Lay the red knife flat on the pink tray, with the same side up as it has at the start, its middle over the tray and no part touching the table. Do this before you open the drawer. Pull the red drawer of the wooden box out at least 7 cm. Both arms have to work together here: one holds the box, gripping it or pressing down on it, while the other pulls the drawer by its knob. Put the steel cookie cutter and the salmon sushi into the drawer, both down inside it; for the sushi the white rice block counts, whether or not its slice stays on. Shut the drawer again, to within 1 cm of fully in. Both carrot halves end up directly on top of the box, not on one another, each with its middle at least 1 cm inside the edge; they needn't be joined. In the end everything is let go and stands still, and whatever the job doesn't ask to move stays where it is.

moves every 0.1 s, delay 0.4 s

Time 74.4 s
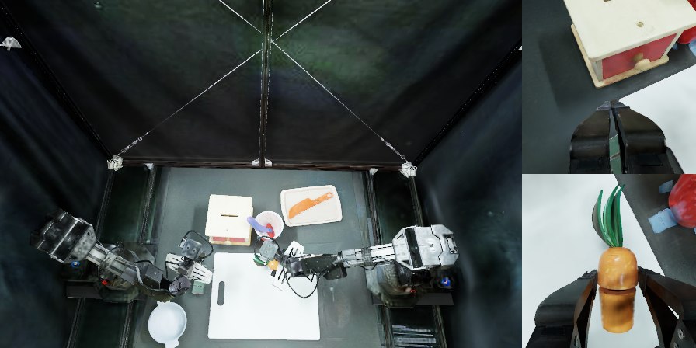C564 R513794303463591517546502589038 L453784314530566568592499460000

R500505499 L498499501
R500505499 L497499500
R500505499 L497499501
R501505499 L497499501
R500504499 L498499500
R500502499
L498499501
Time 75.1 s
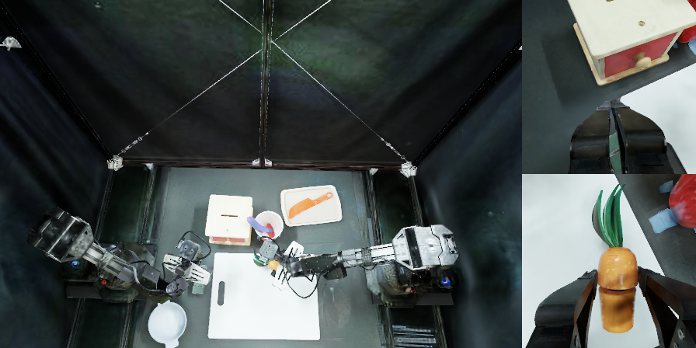C564 R513795303463591517546502589038 L452783313530566568592499460000

L498499501
L498499501
hold
L498499501
L498499501
L498499501
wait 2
R493492499500501501490
R487485499
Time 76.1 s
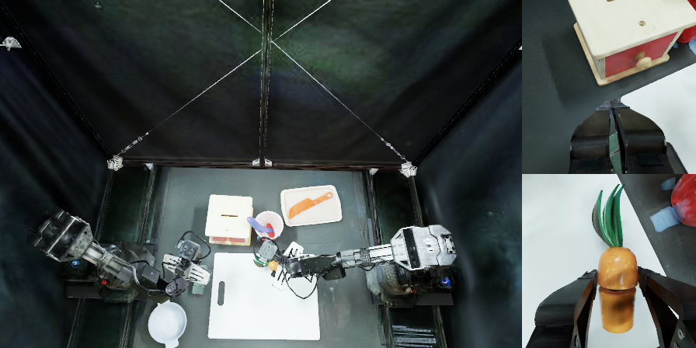C564 R513796303464592517546501589038 L452783313530566568592499460000

R476476499500501503490
R468470500499501503490
R460465504499501503490
R455462507499501503490
R453463516499502503490
R453463524499503502490
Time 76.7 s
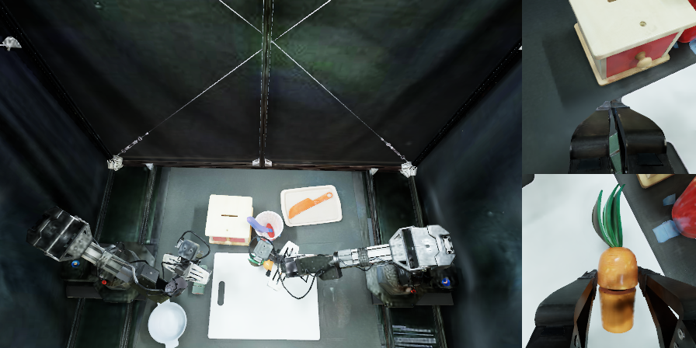C564 R506789302462591517546503589038 L451782313530566568592499460000

R460470529499504501490
R467475530499504501490
R471479530
R473480533
R475482535
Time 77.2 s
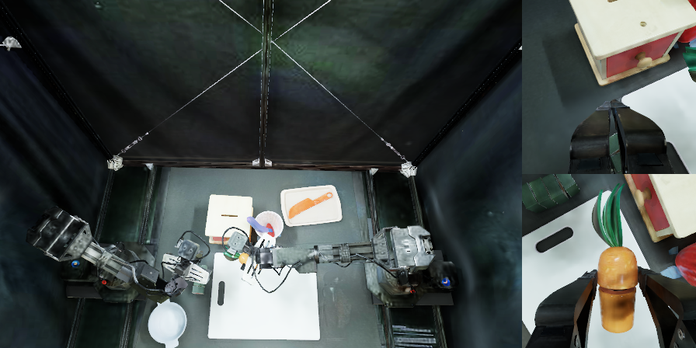C564 R485774306459590516546505589038 L451782313530566568592499460000

R477484537500503500490
R481487540500503499490
R483489543499503499490
R485490544499503499490
R490496546500503499490
